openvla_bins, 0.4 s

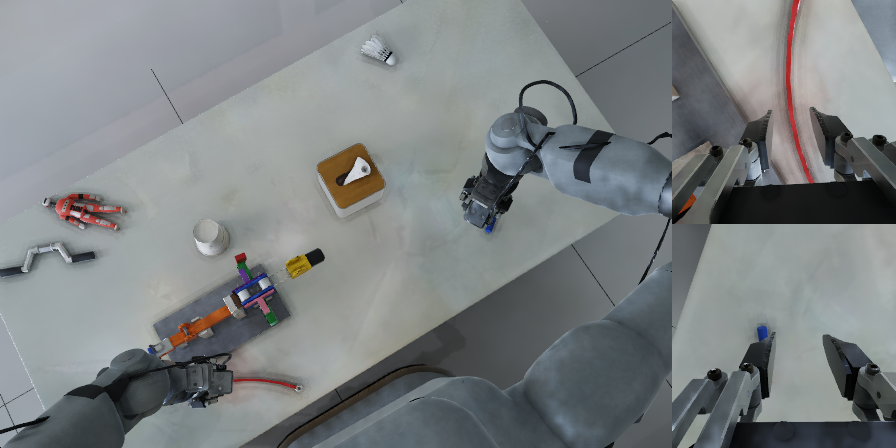R 283 -22 1293, -2 32 95, -86 -48 14, 41. L -223 310 1258, 26 22 94, 7 97 -24, 30. Camera 1365, 0 -24 -97

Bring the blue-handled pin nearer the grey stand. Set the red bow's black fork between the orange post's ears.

154 127 141 139 127 116 107 128 128 128 128 128 128 73
